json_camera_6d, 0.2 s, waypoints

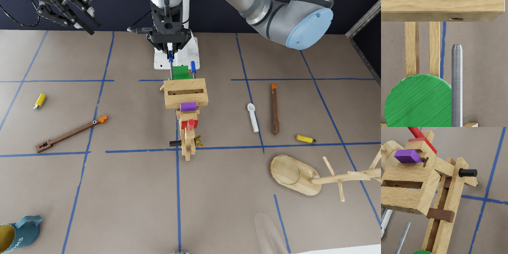R -250 -257 405, 56 52 64, -81 51 29, 27. L -67 -245 539, -6 32 94, -99 8 -9, 15. Camera 703, 5 -41 -91
{"right": {"position": [-0.250, -0.257, 0.405], "rotation": [0.179, 0.681, -0.710, -0.811, 0.510, 0.285], "gripper": 0.027}, "left": {"position": [-0.067, -0.245, 0.539], "rotation": [0.103, 0.943, -0.316, -0.993, 0.078, -0.093], "gripper": 0.015}}

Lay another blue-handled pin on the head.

{"right": {"position": [-0.277, -0.262, 0.421], "rotation": [0.215, 0.624, -0.751, -0.760, 0.590, 0.273], "gripper": 0.027}, "left": {"position": [-0.068, -0.245, 0.539], "rotation": [0.104, 0.943, -0.317, -0.993, 0.078, -0.093], "gripper": 0.000}}
